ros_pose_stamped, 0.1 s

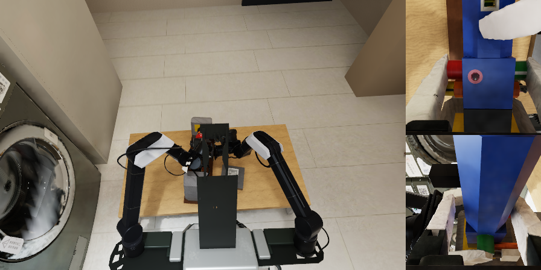R 365 68 440, -17 99 1, 0 1 -100, 53. L 329 77 443, 50 -8 -86, -11 -99 2, 75. Camera -189 39 1439, 56 1 -83, -3 -100 -3
right_pose: {position: {x: 0.3653, y: 0.0684, z: 0.4399}, orientation: {x: -0.702, y: -0.059, z: 0.060, w: 0.707}}
right_gripper: {position: 0.0526}
left_pose: {position: {x: 0.3287, y: 0.0766, z: 0.4432}, orientation: {x: 0.964, y: -0.052, z: 0.261, w: 0.026}}
left_gripper: {position: 0.0748}

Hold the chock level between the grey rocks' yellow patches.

right_pose: {position: {x: 0.3703, y: 0.0655, z: 0.4378}, orientation: {x: -0.708, y: -0.046, z: 0.048, w: 0.703}}
right_gripper: {position: 0.0528}
left_pose: {position: {x: 0.3287, y: 0.0765, z: 0.4431}, orientation: {x: 0.964, y: -0.052, z: 0.261, w: 0.026}}
left_gripper: {position: 0.0341}
